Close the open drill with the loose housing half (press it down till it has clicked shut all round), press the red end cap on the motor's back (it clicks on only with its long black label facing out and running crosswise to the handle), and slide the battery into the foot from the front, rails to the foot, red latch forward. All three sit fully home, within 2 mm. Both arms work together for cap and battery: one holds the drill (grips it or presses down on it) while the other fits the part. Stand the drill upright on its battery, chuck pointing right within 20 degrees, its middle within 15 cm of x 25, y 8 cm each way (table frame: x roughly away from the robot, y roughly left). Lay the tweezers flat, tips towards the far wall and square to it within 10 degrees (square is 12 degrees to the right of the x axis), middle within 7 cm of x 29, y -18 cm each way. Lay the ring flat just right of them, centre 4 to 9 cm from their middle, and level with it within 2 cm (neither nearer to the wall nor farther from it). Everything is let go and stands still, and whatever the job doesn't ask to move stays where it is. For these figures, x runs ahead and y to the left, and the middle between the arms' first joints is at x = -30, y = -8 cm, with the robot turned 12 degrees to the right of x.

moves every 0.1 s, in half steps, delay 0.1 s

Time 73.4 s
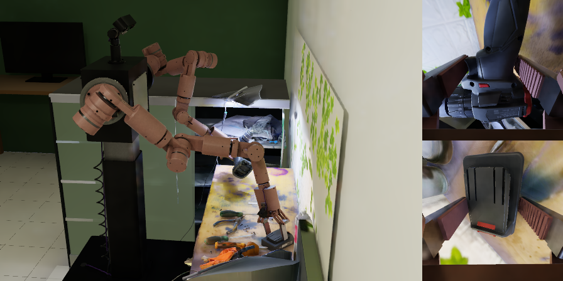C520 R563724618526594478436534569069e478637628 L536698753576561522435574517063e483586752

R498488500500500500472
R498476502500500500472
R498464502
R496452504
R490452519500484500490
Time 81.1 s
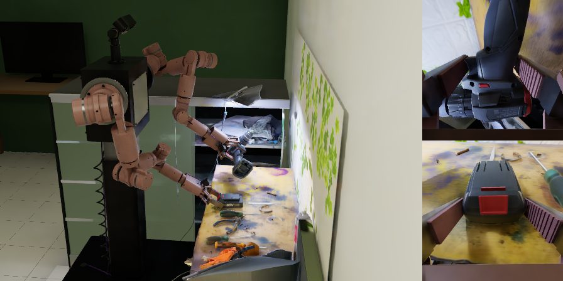C520 R516727693585553502502501400076e426666632 L536698753576561522435574517063e483586752

R500500500500500500470
hold
R500490500 L502498498504502498490
R500478500 L502498496508506495490
R498474498500492500490 L499496492513512493490
R496472496500484500490 L499494490519516488490e489532487
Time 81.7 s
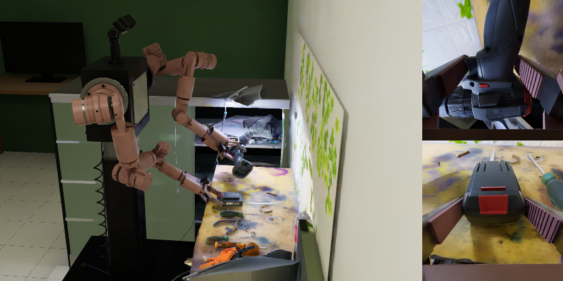C520 R516724693584554503504500400076e425667629 L536698753578558522438575522063e482588751

R495486492500478500490 L501492486523520486490e487544485
R493498489500474500490 L494496482529524485490
R493500489500472500490 L498492480533528483490
R493498489500470500490 L500490480534530481490e481556488
R493498489500470500490 L500488478534530479490e492560497
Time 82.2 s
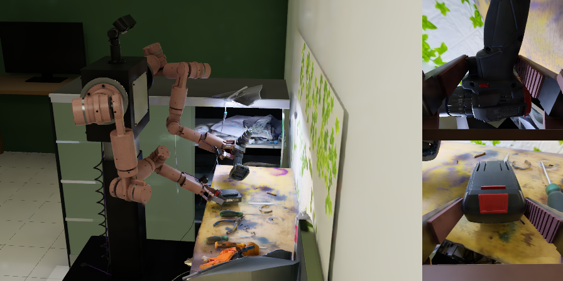C520 R513722692581554523527501404076e428671610 L537695748590541515458573553063e475598745

R495500486498472498490 L494498478533530483490
R495500484498472500490 L496494476533530483490
R495496490500470500490 L498488472534532479490e486550499
R495498488500470500490 L497490466532532479490e499550506
R495496488500470498490 L497496466530532481490
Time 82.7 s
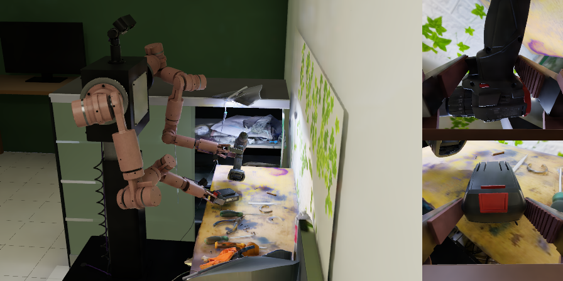C520 R511721690571554546553501415076e439669589 L537692741598521496491557582063e470612743

R497496486500472498490 L498490458530534479490
R495500486498472500490 L496490456528534479490e501534508
R499500486498480498490 L496490452528534481490e515530515
R503498492500486498490e520478474 L498492454528534481490
R500500496500494500490 L495490448526534480490
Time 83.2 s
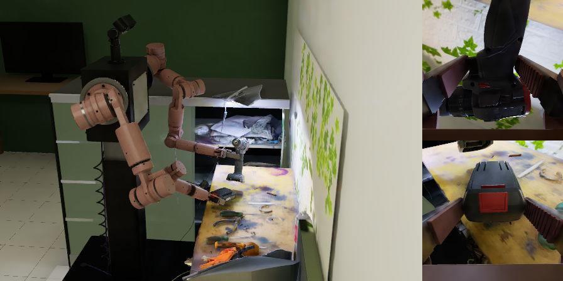C520 R509720687558554561572501431076e451659574 L536690729595508469528530591063e469620744

R504500498 L495490446526536480490e513516511
L495492446524536482490e527508516
L500490456522532482490
L496492460521526484490
L499492468517520486490e525492512
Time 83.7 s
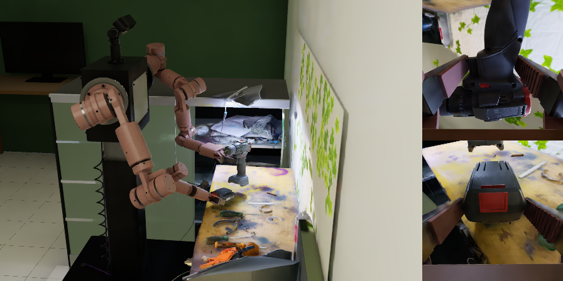C520 R509720687557554562573501432076e452658573 L535688716581504442558502581063e471623746

L498492476511516491490e536490519
L503492488506510495490
L501496492
L502498496e509500505
Le509500505
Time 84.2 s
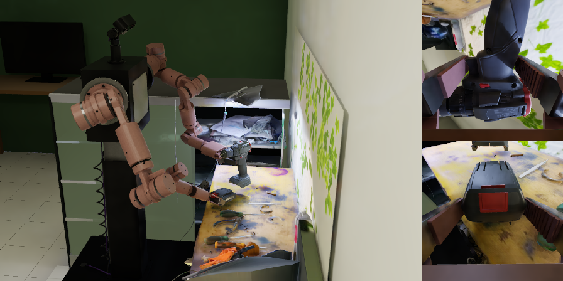C520 R509720687557554562573501432076e452658573 L535687711574505433567491574063e475622747

hold
hold
L498498498
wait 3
R505498508
R507498515504502500490
R512494525506504497490
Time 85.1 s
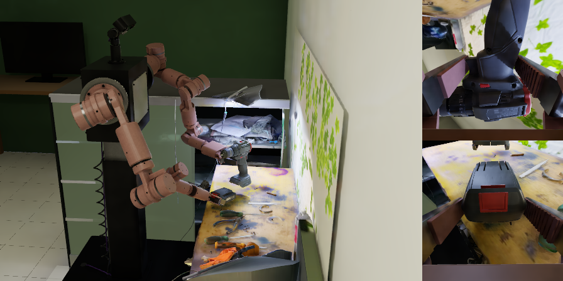C520 R510720688557553562573501432076e452659574 L535687711574504433567491574063e476622748

R515494529506506497490
R517496529504504498490
R518498524
R516500517
R513498515e503504516
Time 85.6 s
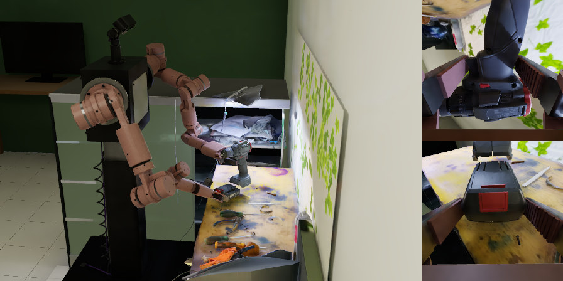C520 R514720695560551562571502429076e451662580 L535687711574504433567491574063e476622748

R507500507
hold
hold
hold
R505498506502502500490
R511498509504502500490
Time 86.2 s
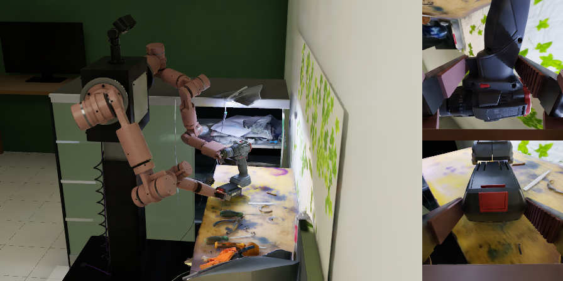C520 R516719696560550562571502429076e452662582 L535687711574504433567491574063e476622748

R516500517
R520502520
R520498522
R522498522
R522498524
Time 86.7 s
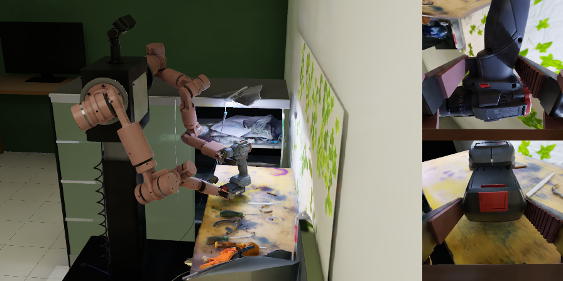C520 R520720701561549562570503429076e454662587 L535687711574504433567491574063e476622748

R522498524
R522498524
R522500522
R518498520
R516498517
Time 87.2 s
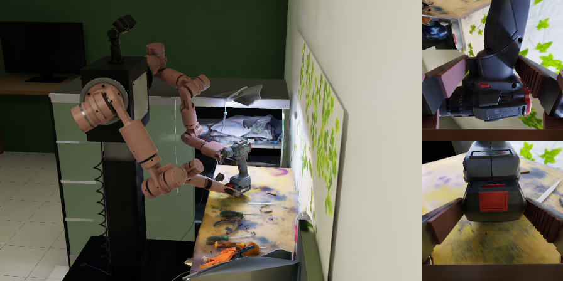C520 R526720707561549562570503429076e458661594 L535687711574504433567491574063e476622748

R513500515
R513500513
R511498513
R511500511
R511498511
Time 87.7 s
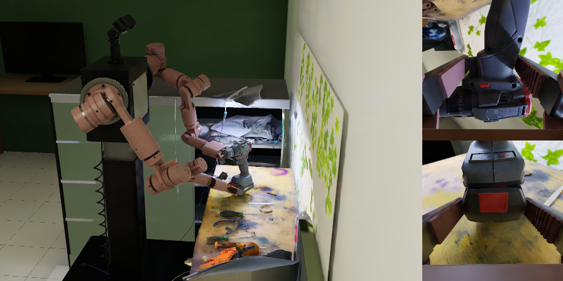C520 R530720710561550562570503429076e460659598 L536686712575504434566489574063e476622748

R509498511
R505500508
R502498504
hold
hold
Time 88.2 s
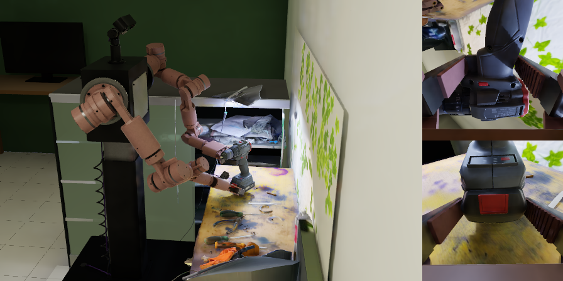C520 R531720712561550562570503429076e461658600 L536686712575504434566489574063e476622748

R500498500500500502514
R500498500500500502506
R502498502502500500505
hold
hold
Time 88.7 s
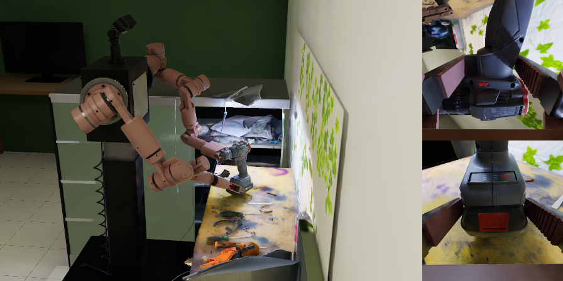C520 R531718713561549563571504429080e462658600 L535687711574505433567492574063e476622748

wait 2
R493496493
R487494485
R476484474 Le528498520
R467476465 Le534498525
R457470450
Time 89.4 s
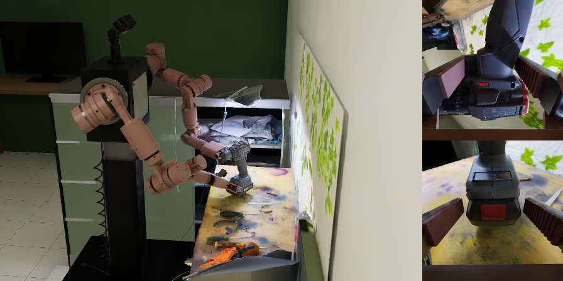C520 R528715709561549563570504429080e460659594 L535687711574505433567491573063e478621750

R452466438
R449464428 L501498506498494500490
R451464424 L501500514498488500490e528502526
R462470433e466494431 L503502530498478500490e529506528
R471476444e467496447 L508502543496470500490
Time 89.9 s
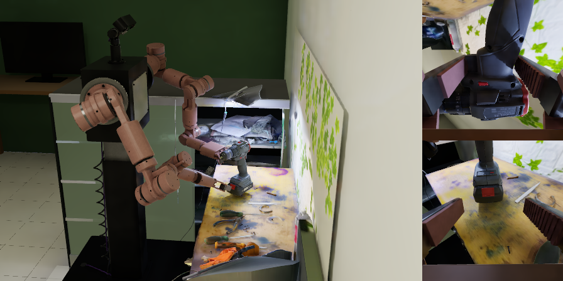C520 R515706692561549563571504429080e455658576 L535687714579504438562492578063e480622752

R481486462 L506502546498466500490
R488490477 L504502550496464502490
R495496490 L504502550496464502490
L507504552496462500490e510520521
L506504550496464500490e510522523
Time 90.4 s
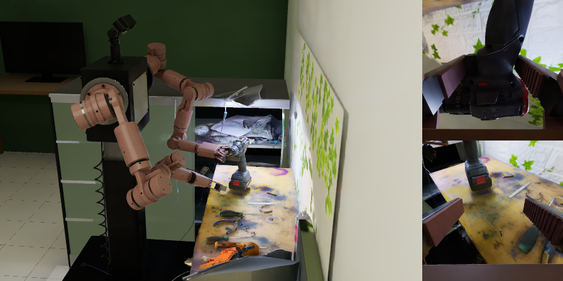C520 R511703685561549563571504429080e451657568 L537687727594503467533494594063e481625754

L507504554496462502490
L507502552498464502490
L507502552496464502490
L508508539498472500490
L506514528498480500490
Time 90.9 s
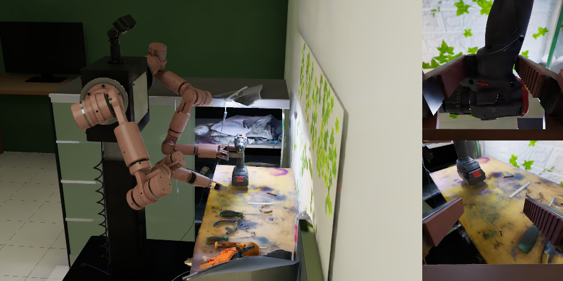C520 R511703685561549563571504429080e451657567 L538688741600503500500497600063e480630757

L505516516500488500490
L505518506e504524520
L504514502e508520521
L507512505
L507510505
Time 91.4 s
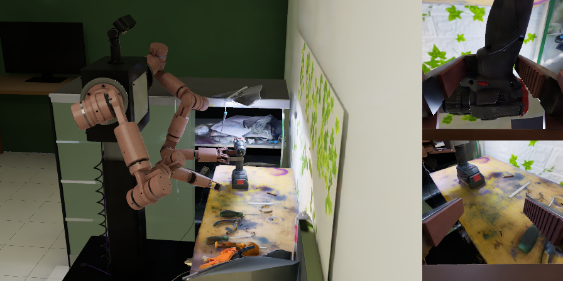C520 R511703685561549563571504429080e451657567 L537693742600503506494498600063e478635758

L507510505
L504504504
L504500504
L506500503
L507500505
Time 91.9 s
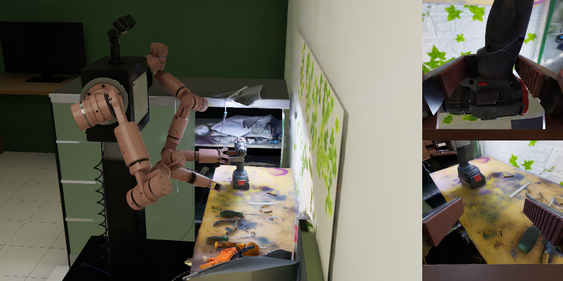C520 R511703685561549563571504429080e451657567 L538694742600502506494498600063e477636758

L507498505
L504500504
hold
hold
hold
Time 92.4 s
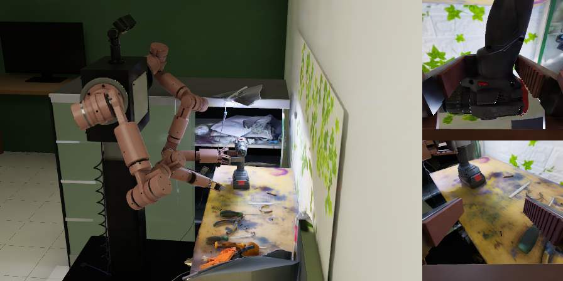C520 R511703685561549563571504429080e451657567 L538694743600502506494498600063e477636759

hold
L500506500500500500514
L500512500500500500511
L484512499500500502509
L470508499
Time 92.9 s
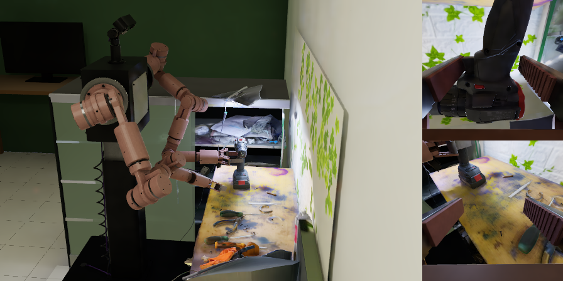C520 R511703685561549563571504429080e451657567 L538695743600502507493499600072e477637759

L459506496
L449502496
L449502496e482522506
L451504496e483524508
L462506499
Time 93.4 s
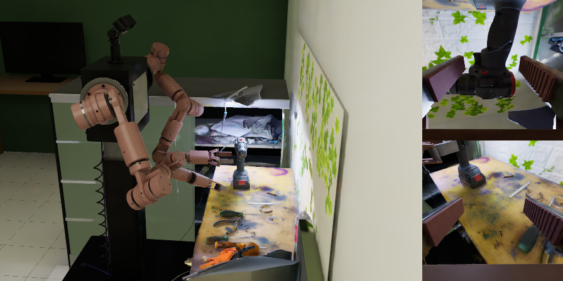C520 R511703685561549563571504429080e451657567 L527695742600502506494499600073e472641759

L476502500
L488500499
L498502498
hold
hold
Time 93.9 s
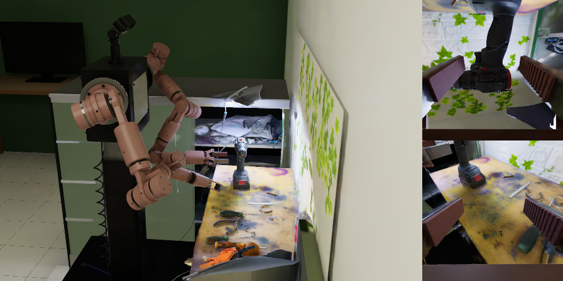C520 R511703685561549563571504429080e451657567 L523696742600502507493499600073e470643759

hold
hold
hold
hold
hold
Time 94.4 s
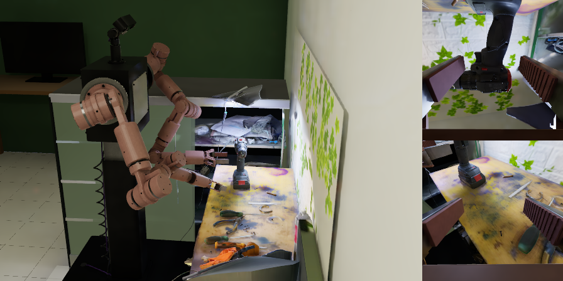C520 R511703685561549563570504429080e451657567 L523696742600502507493498600073e470643759

hold
hold
hold
hold
hold
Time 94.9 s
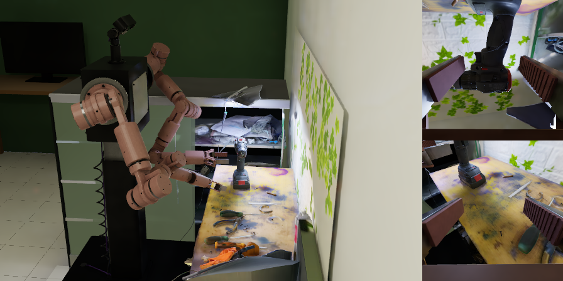C520 R511703685561549563570504429080e451657567 L523696742600502507493498600073e470643759

done
